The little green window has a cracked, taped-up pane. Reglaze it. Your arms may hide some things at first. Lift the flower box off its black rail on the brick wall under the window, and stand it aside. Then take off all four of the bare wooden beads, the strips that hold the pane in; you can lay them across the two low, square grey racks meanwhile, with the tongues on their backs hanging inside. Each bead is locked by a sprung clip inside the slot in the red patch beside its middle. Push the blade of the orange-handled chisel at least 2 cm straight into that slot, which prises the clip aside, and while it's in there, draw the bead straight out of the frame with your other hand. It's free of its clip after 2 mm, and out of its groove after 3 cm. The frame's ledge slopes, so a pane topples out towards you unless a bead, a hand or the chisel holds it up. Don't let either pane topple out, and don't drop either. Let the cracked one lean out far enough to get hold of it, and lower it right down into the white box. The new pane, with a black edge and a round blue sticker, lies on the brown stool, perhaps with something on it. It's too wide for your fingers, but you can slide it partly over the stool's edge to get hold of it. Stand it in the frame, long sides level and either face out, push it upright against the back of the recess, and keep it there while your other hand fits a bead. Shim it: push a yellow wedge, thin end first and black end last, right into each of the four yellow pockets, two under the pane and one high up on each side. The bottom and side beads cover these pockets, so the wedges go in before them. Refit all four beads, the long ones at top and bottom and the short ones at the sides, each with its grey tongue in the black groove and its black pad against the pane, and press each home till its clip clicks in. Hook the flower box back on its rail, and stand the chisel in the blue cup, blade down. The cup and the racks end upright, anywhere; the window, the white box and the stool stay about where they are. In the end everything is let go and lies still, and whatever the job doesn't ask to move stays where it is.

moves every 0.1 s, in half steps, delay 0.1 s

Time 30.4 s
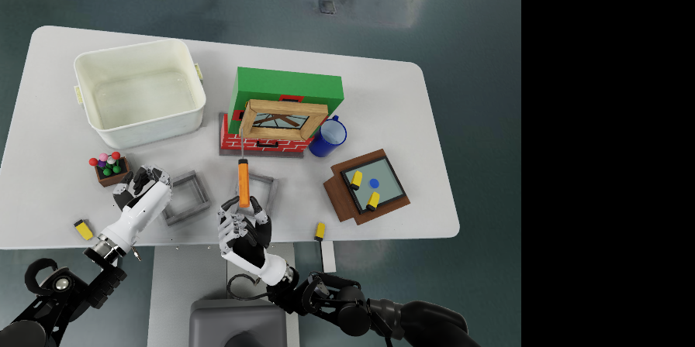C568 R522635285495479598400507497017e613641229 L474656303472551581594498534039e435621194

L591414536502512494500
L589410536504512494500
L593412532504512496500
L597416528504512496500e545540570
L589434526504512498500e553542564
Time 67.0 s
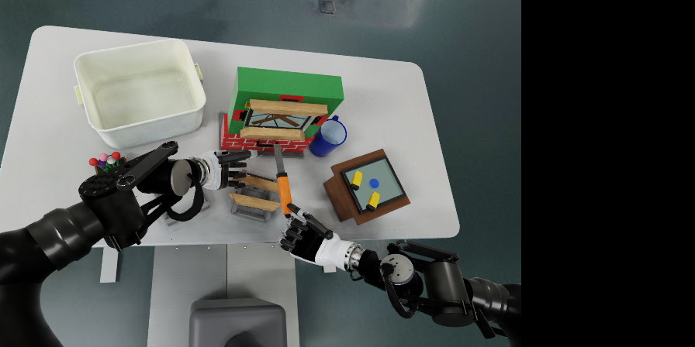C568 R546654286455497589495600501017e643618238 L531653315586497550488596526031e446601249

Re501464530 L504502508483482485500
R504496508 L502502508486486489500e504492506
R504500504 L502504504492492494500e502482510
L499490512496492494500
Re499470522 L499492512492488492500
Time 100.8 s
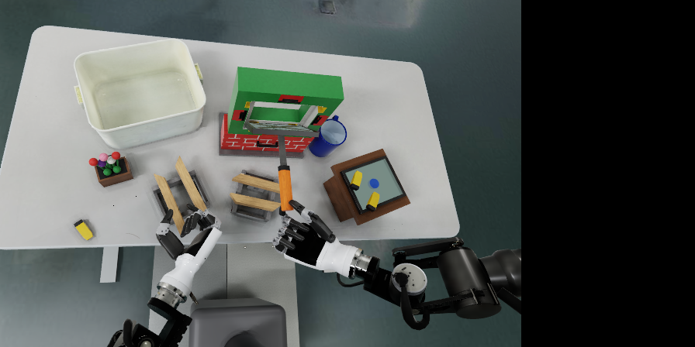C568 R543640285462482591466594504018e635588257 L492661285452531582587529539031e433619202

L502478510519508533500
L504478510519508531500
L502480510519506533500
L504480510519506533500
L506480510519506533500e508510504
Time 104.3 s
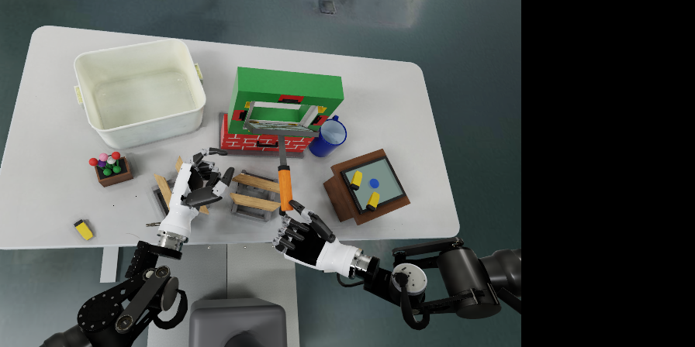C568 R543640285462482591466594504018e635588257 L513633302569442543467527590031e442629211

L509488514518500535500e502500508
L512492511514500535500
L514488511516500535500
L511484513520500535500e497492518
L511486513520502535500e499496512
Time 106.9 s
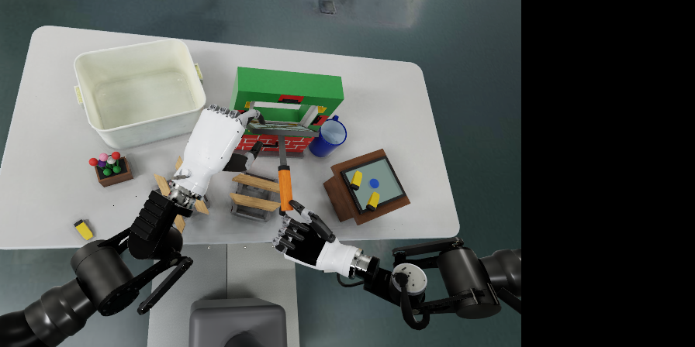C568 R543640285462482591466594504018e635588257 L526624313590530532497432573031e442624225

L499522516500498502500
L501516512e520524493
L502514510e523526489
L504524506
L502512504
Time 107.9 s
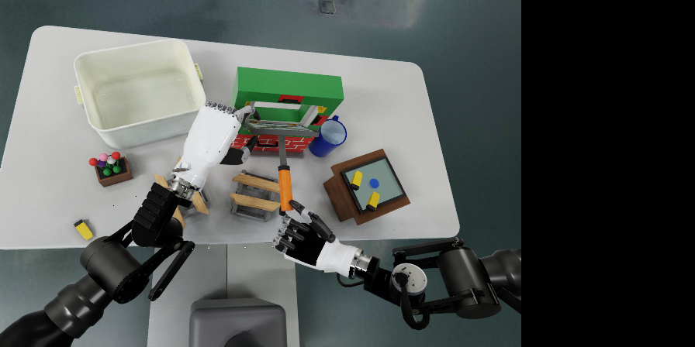C568 R543640285462482591466594504018e635588257 L525631318589531533497431573031e448629224

L500510504
L500504502
hold
hold
hold
L500500502500500498466
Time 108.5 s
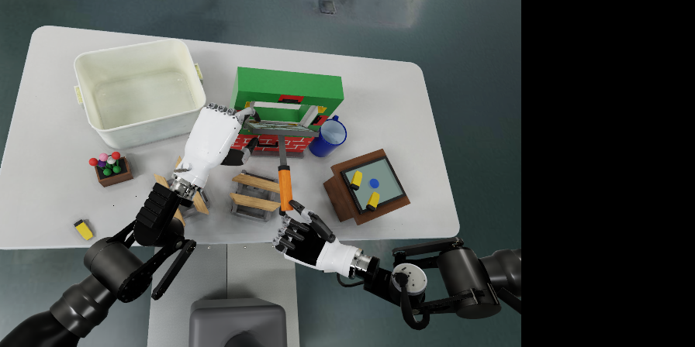C568 R543640285462482591466594504018e635588257 L526632318589531533497432573031e449631224

L500500502500500500466
L500500500500500500491
L500500500500500500494
L500500500500500500494
L500500500500500500494
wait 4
R502502492 L500494498
R503502484 L500488498
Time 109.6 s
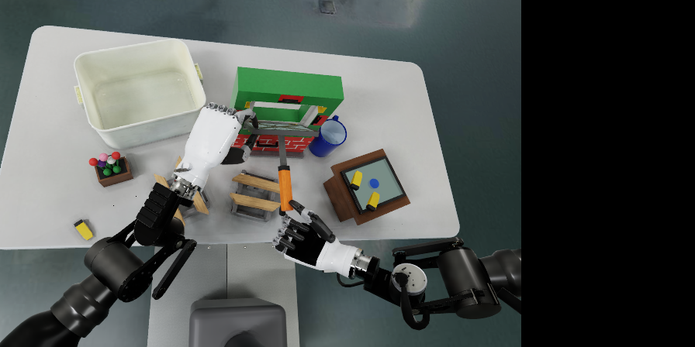C568 R543640285462482591466594504018e635588257 L526632318589531533496432573009e449631224

R503504472 L498486498
R503502466 L498484498
R505504478508488492490 L500490498
R508502492519476483490 L500494500e506508494
R516502507525476477490 Le508508494
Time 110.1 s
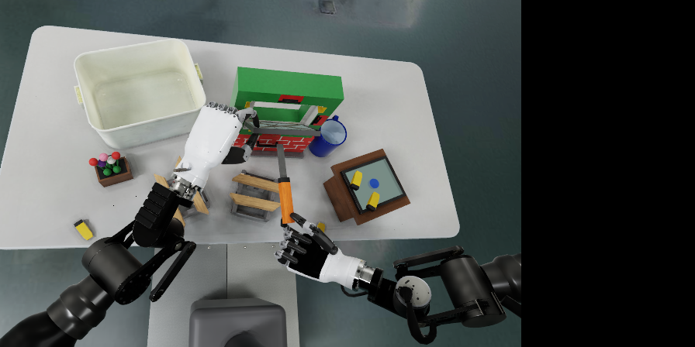C568 R543641279455480587470595506018e636588256 L526630318589531533496432573009e449630224

R518502507525478479490
R520504507523476479490e519472485
R524506509523476477490e521472485
R527506513525480475490
R526506511525478475490
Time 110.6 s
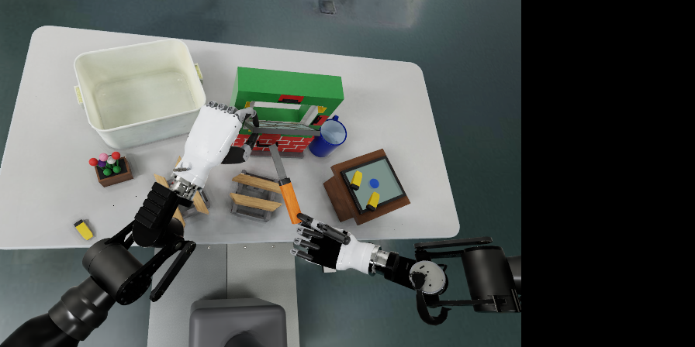C568 R548642279433474569486596522018e640579253 L526630318589531533496432573009e449631223

R525502513523478477490
R527502517525478477490
R525500519525478479490
R525498521525478479490
R523496523527478479490
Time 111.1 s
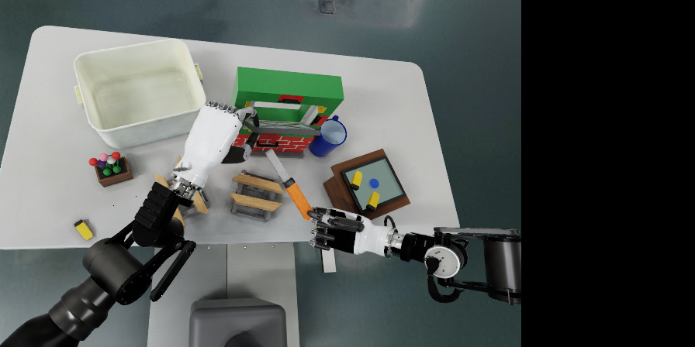C568 R554643282415477547498591542018e641572251 L526630318589531533496432573009e449631223

R523494525527478479490
R523492527527478479490
R521488529527478481490 Le506508494
R519486529527478481490 Le506508494
R519486529527478479490 L502504498
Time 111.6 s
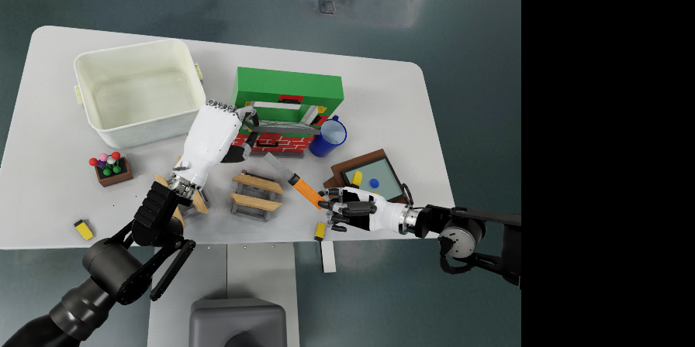C568 R560642287404485523503578562018e640565250 L526629318589531533496432573009e450632223

R519484531527476479490e500484492
R519484531527476481490e500488494
R522484535527480481490
R523486533527480479490
R519484533527478479490
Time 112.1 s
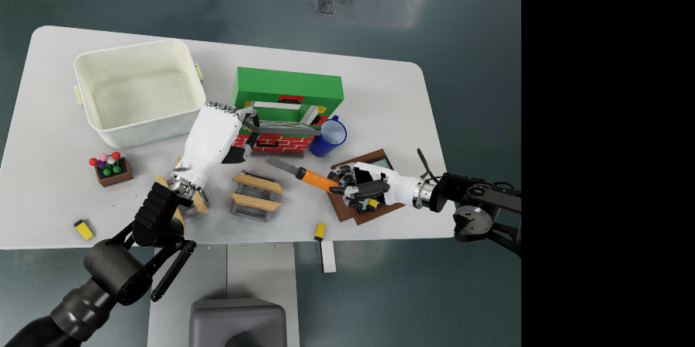C568 R565639295400500500500560580018e639561248 L526630318589530533496432573009e450632222

R521484533525478479490
R523484533525478477490
R522484535527480477490
R522484535527480477490
R523484533525480477490
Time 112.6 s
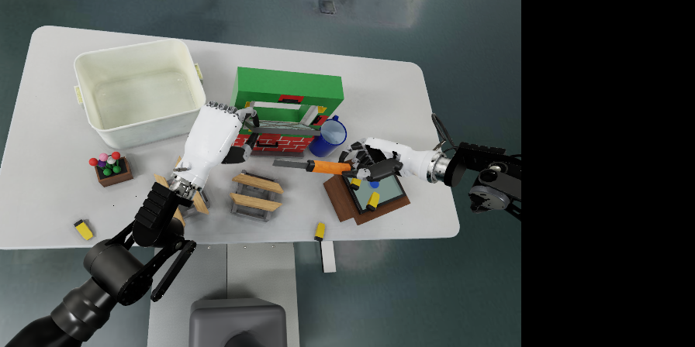C568 R571635303404522483493541591018e636556248 L526630318589531533496432573009e450632222

R522484535525480477490
R522484535525480477490
R522484535525480475490
R522484535525480475490
R511490523515488487490e498500502
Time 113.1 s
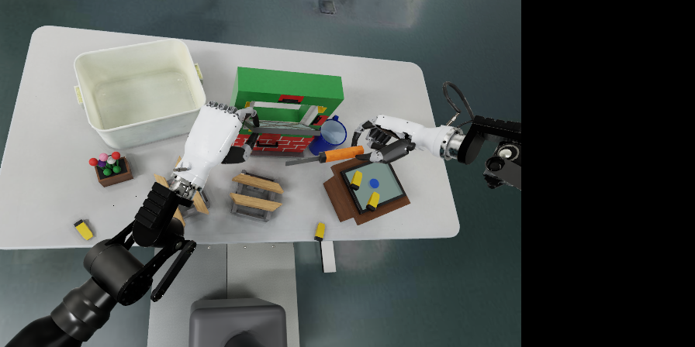C568 R578632312416548474482522596018e633553249 L526630318589531533496432573009e450632222

R511492519513490489490e500502502
R517496521515488485490
R515494523515490485490
R505494514508494490490
R503496512508494492490
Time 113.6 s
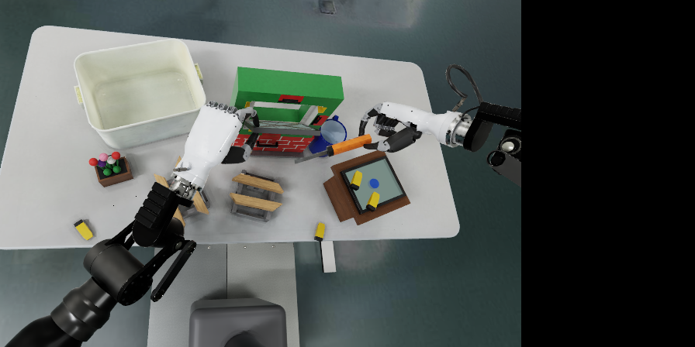C568 R581630317425561473475513596018e631552249 L526630318589531533496432573009e450632222

R505496512508494492490
R505496512508494492490
R505496512506494492490
R506496510506496494490
R504498510506496494490
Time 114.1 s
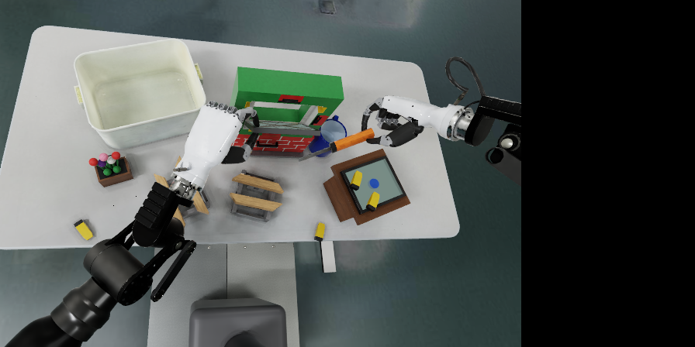C568 R583629319431567473471508595018e630551249 L526630318589531533496432573009e450632222

R504498508506494494490
R504498506504496496490
R502498504
hold
hold
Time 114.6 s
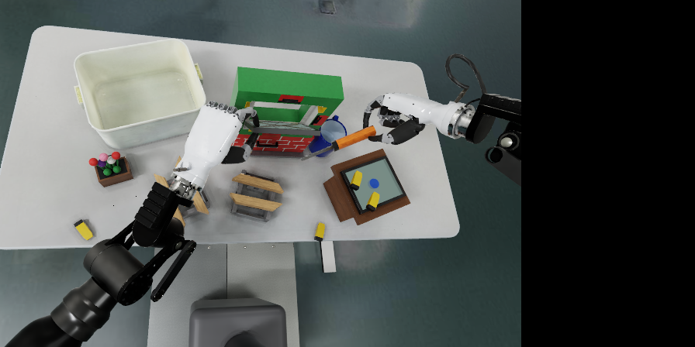C568 R583629321434570473468506595018e629551250 L526630318589531533496432573009e450632222

hold
R507496516511492488490
R515492533521484477490
R512488539525480475490 L501488480
R512490539525480475490 L502476460
R510490536525482475490 L525486469503510514494
R510490536525482475490 L549502486507516526494
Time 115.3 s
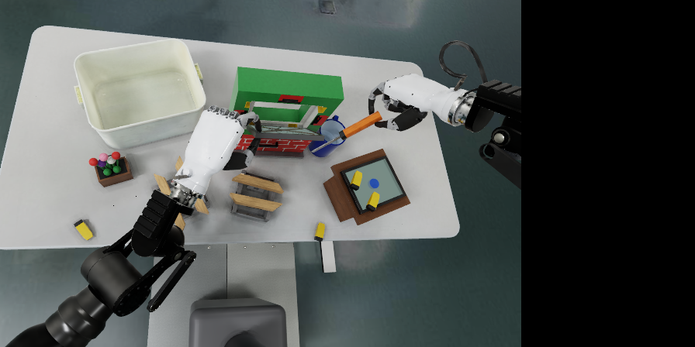C568 R587627329453586480455496589018e625550251 L527627313589532532499432573009e449631221

R510492536523480475490 L540500494511518532494
R510494536523482475490 L520496493509518532494
R510496536523482475490 L500496490509518534494
R513496535521482475490 L490496490509518534494
R513498531519484475490 L482494491507518534494
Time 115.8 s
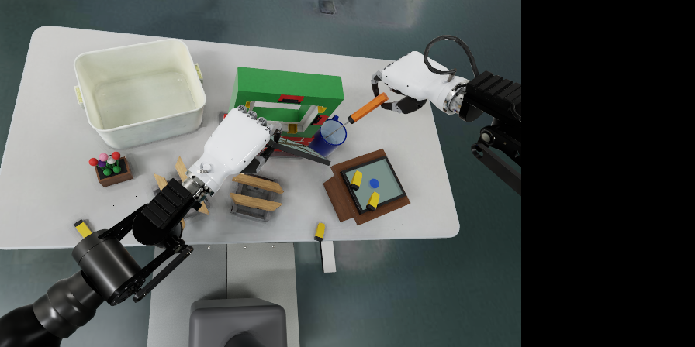C568 R590624339477597495439490578018e620550253 L534629310581555520530432567009e445625227

R513498529519486475490 L476490491507518534494
R505530516511492484490 L470486493509516534494
R498562504 L464484492507516534494
R498554496 L476486497505510520494
R498554492e507528514 L470482499505510520494
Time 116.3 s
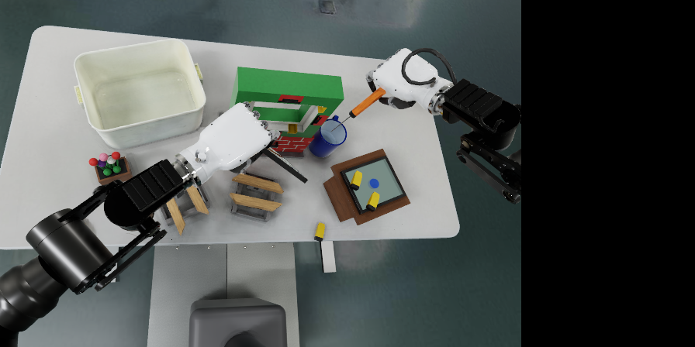C568 R592630344491599504431491572018e617553256 L528627307565576511558442557009e437612231

R496564496e507538518 L462482494505514530494
R498554492 L468482503505508522494
R496544494 L462474504507508520494
R492544496 L448472500507514528494
R492554492 L433464513511512532494
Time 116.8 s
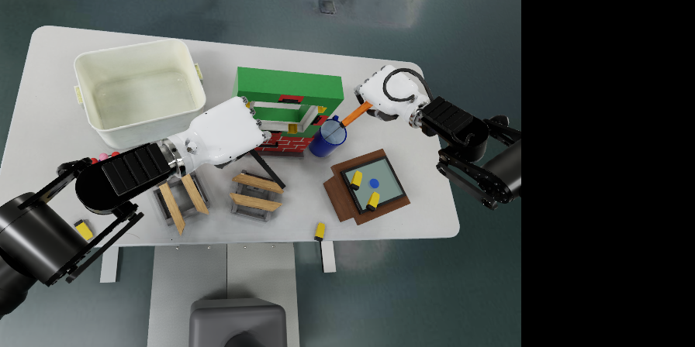C568 R591641343491599504431491572018e617560259 L520624305549587507575454547009e433602232

R490552492 L431462523513510531494
R492538496 L449470520511508521494
R496518498 L453480532511506519494
L448488542511506523494
L446482548511504521494e505454516
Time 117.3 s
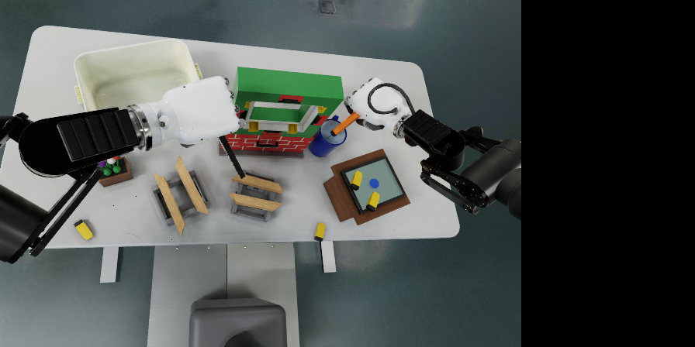C568 R589650342491600504431491572018e615565262 L506618310528595511588470536009e431591234

L454486550511504521494e509452522
L451480562515502523494
L457484562513504523494
L478490537507504512494
L478472549513502513494
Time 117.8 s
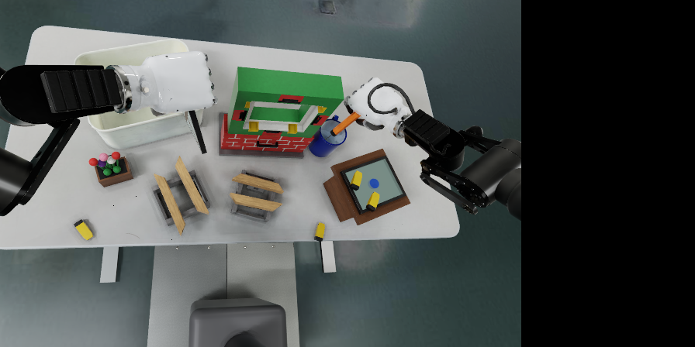C568 R589650342491600504431491572018e615565262 L494619322510598517594485531009e435581240

L471492559511502519494
L469484569513504523494
L483478573517508523494e564430545
L493472580519508525494
L503482568515508521494
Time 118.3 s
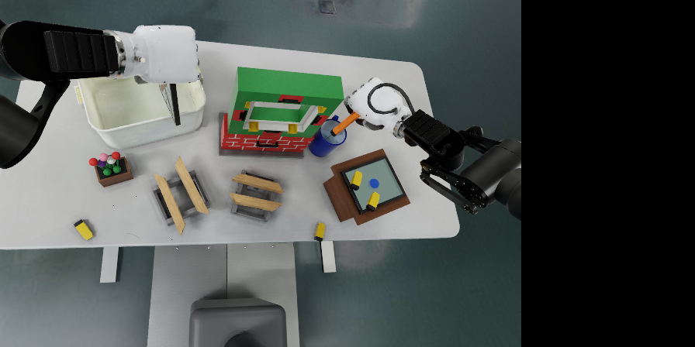C568 R589650342491600504431491572018e615565262 L485621336492597524596502528009e445567248

L515490567515510521494
L519502571517512525494
L520504551511510519494
L519532521504506506494
L512556507
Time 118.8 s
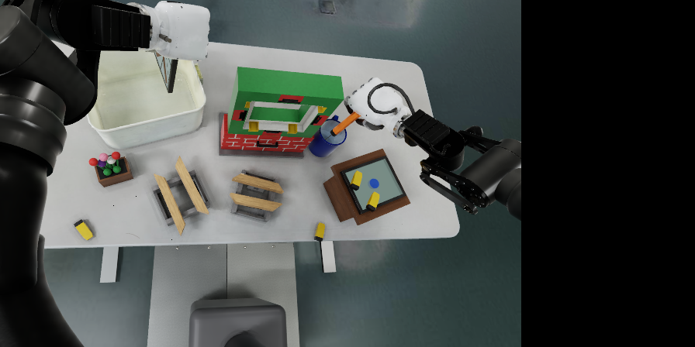C568 R589650342491600504431491572018e615565262 L486622350477591535596515522009e462565258

L504562498
L504562496
L506566498
L504562496
L504556496
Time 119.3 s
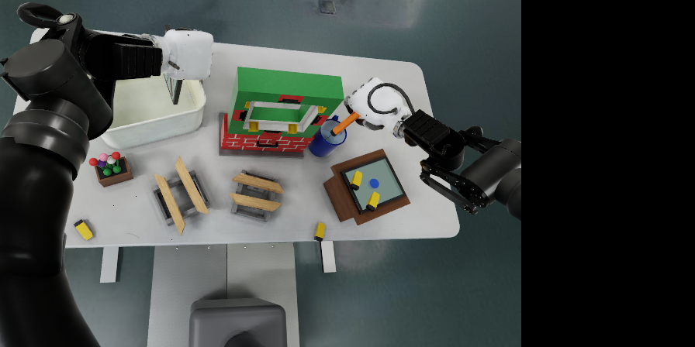C568 R589650342491600504431491572018e615565262 L488637351477591536596516522009e464572261

L504550500
L504546498
L504528498
L502522500
L502520500
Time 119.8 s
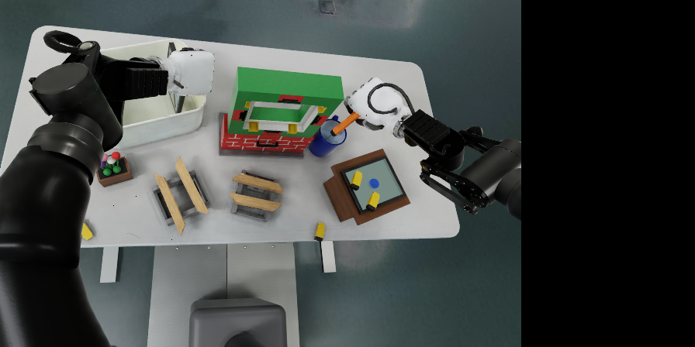C568 R589650342491600504431491572018e615565262 L489648350477591535596516521009e465578262

L502522498
L502516500
L502514500
L502510502
L500510500
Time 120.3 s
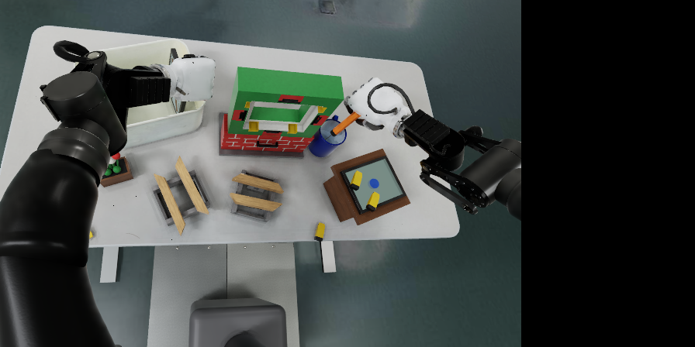C568 R589650342491600504431491572018e615565262 L490652350477591535596516521009e466581262

L500510500e492516498
L500510500e492516498
L492510500
L492502502
L496498502
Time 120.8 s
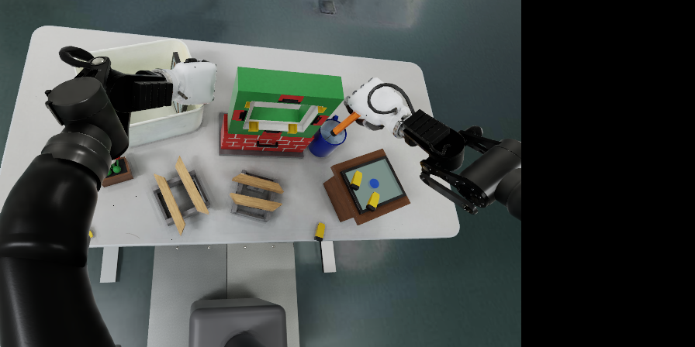C568 R589650342491600504431491572018e615565262 L491654350478591535597516521009e465583262

L496498502
L496498502
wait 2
R500500500500500500529 L498500502500500500522
R500500500500500500529 L500500502500500500522
R500500500500500500519 L504500500500500500514
R500498500500500500505 L504502498500500500505
hold
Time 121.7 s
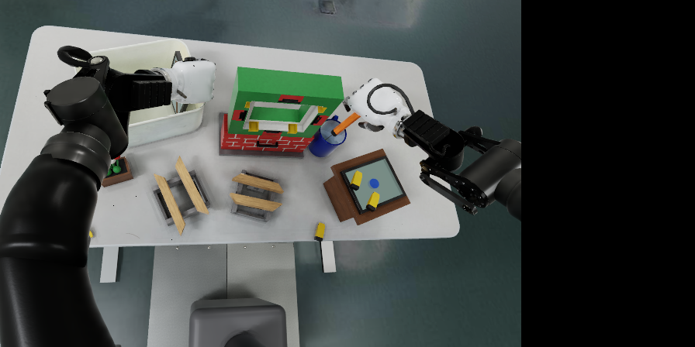C568 R589650342491600503431491572037e615565262 L490654350478591536596515522022e465583262

hold
hold
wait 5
R510474504 L502480500
R520446509 L502460502
R523442485502494500500 L504452504
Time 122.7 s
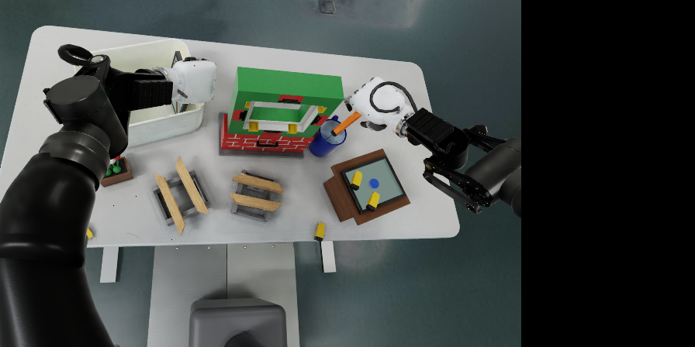C568 R590647342491600502431492572037e617563261 L490652350477591535596516522023e465581262

R522454455504490498500 L504458504
R519464443502488498500 L504464502
R515478441502488498500 L502478502
R511496434502488498500 L502492500
R509506430500490498500
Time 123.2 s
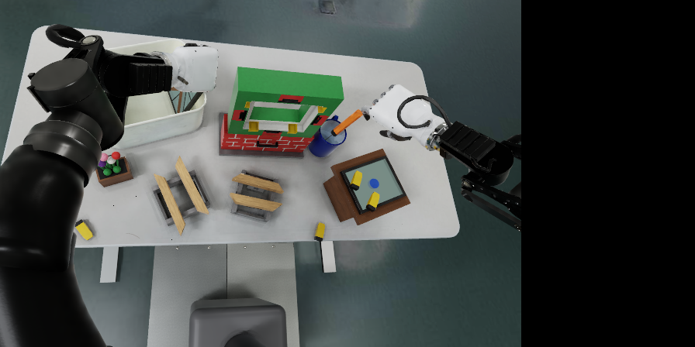C568 R595639330493600503424493564037e624552253 L491644350477591536596516522023e464576261

R506502460
R504506460502494498500e523494483
R504512444504490496500e529494479
R505518430500490498500
R504510460
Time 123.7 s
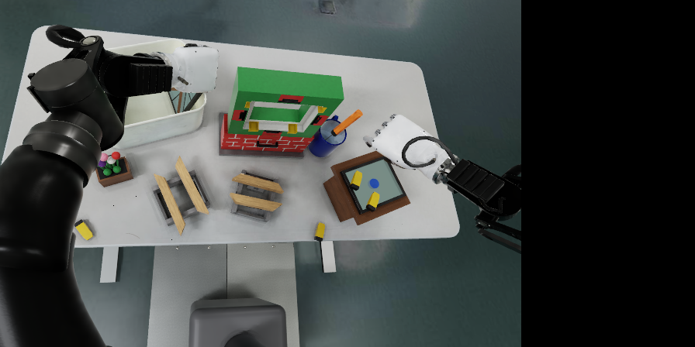C568 R597642315496600504418495558037e629549248 L491644350477591536596516522023e464576261

R502510460500494500500
R504514446502490496500 Le496510500
R505518438502492496500 Le494510500
R500510458502494498500e531508483 L496506498
R501510466e533512483
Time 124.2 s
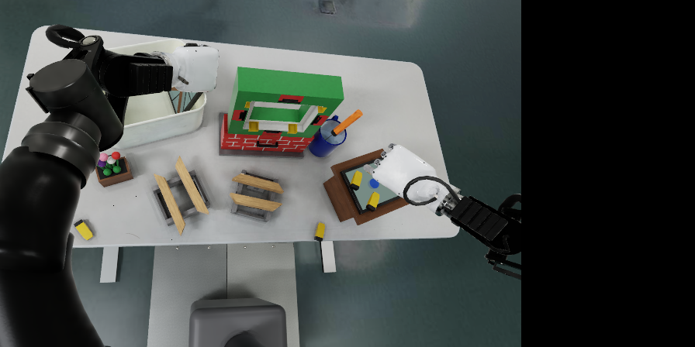C568 R598646303500600504414497551037e632548245 L491644350477591536596516522023e463577261

R505508470500498500500
R503510470
R503506478500498498500
R503504482500496498500
R503502486e516506491
